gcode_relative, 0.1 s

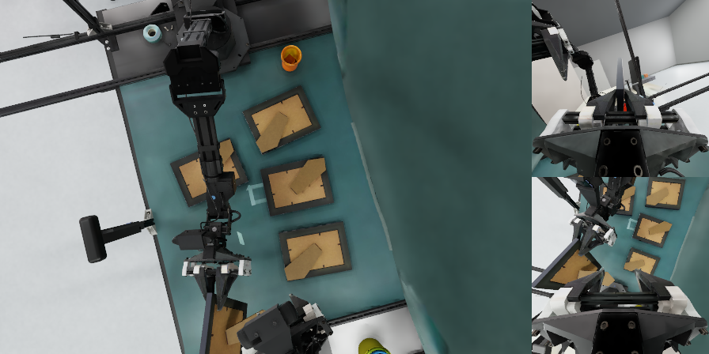R -2 -227 325, -11 36 -93, 96 27 -1, 65. L -133 -210 250, -25 -92 29, -93 15 -33, 13. Camera 36 2 940, 1 4 -100, 97 -26 0

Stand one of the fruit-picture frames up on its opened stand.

T1 G91 G1 X15.0 Y0.4 Z-6.6 A-0.4 B-0.3 C-2.3 S65.2
T2 G91 G1 X-4.8 Y-0.7 Z-12.8 A4.6 B5.1 C1.8 S0.0
